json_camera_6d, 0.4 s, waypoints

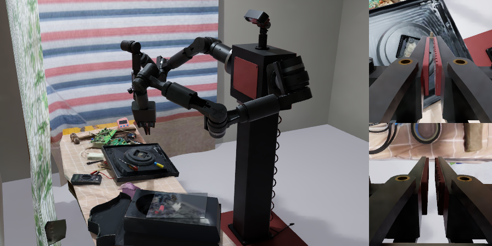R -263 -68 2268, -1 94 34, -32 -32 89, 6. L -167 38 1830, 1 51 86, 100 0 -1, 4. Camera 867, 0 -94 -34
{"right": {"position": [-0.263, -0.068, 2.268], "rotation": [-0.947, 0.099, -0.304, -0.320, -0.325, 0.890], "gripper": 0.006}, "left": {"position": [-0.167, 0.038, 1.830], "rotation": [0.003, -0.863, 0.506, 1.000, -0.001, -0.007], "gripper": 0.004}}

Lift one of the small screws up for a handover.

{"right": {"position": [-0.263, -0.068, 2.268], "rotation": [-0.946, 0.107, -0.305, -0.323, -0.327, 0.888], "gripper": 0.008}, "left": {"position": [-0.169, 0.034, 1.829], "rotation": [0.005, -0.866, 0.500, 1.000, 0.001, -0.008], "gripper": 0.000}}
